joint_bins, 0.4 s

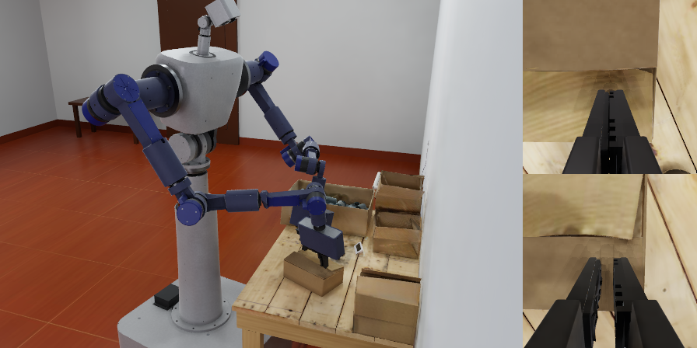R joints -48 97 61 -64 20 85 -47, 530 -35 101, 5 24 -97, 97 -24 -1, 7. L joints 35 95 -23 -71 -47 84 40, 426 34 100, -6 -23 -97, -97 23 1, 0. Base. Head 17 63. Camera 1059 -1262 893, -50 80 -34, 85 53 0

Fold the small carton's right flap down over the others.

123 112 127 74 139 166 139 103 123 114 115 92 121 156 119 125 128 128 127 128 128
